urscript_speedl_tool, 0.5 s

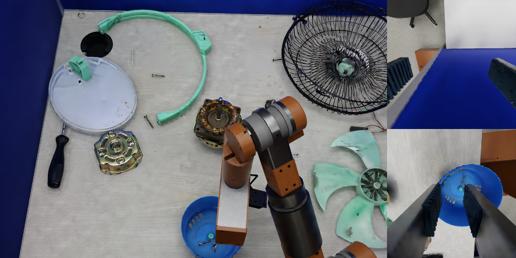R 66 825 233, 3 100 -1, -11 -1 -99, 24. L -436 512 209, -1 100 0, 5 0 100, 88. Camera 955, 0 90 43, 100 0 0

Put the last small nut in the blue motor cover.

speedl(in_tool([0.058, -0.314, 0.128, 0.01, -0.05, 0.53]), a=5) # right
rq_move(185) # right
speedl(in_tool([0.000, 0.000, 0.000, 0.00, 0.00, 0.00]), a=5) # left
rq_move(0) # left
